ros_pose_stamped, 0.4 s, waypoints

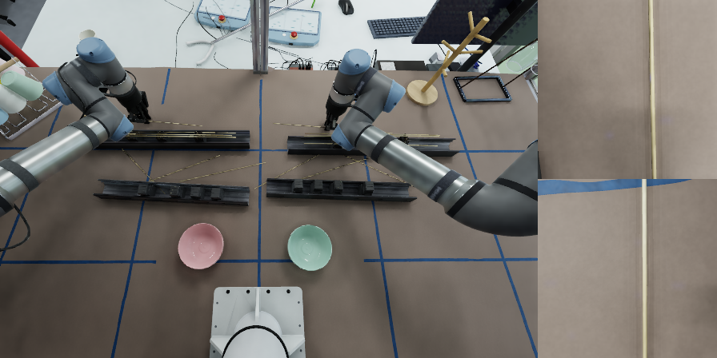R 698 -271 13, 0 0 -100, -100 10 0, 19. L 727 435 15, 0 0 -100, 99 -10 0, 20. Camera 164 -16 808, 37 -2 -93, -1 -100 2
right_pose: {position: {x: 0.6976, y: -0.2707, z: 0.0134}, orientation: {x: 0.671, y: -0.741, z: -0.002, w: 0.000}}
right_gripper: {position: 0.0193}
left_pose: {position: {x: 0.7269, y: 0.4354, z: 0.0148}, orientation: {x: -0.743, y: -0.669, z: -0.001, w: 0.000}}
left_gripper: {position: 0.0197}

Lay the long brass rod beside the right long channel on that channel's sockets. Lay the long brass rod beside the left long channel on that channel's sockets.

right_pose: {position: {x: 0.6977, y: -0.2712, z: 0.0128}, orientation: {x: 0.671, y: -0.741, z: -0.002, w: 0.001}}
right_gripper: {position: 0.0004}
left_pose: {position: {x: 0.7270, y: 0.4354, z: 0.0146}, orientation: {x: -0.743, y: -0.669, z: -0.001, w: 0.000}}
left_gripper: {position: 0.0004}
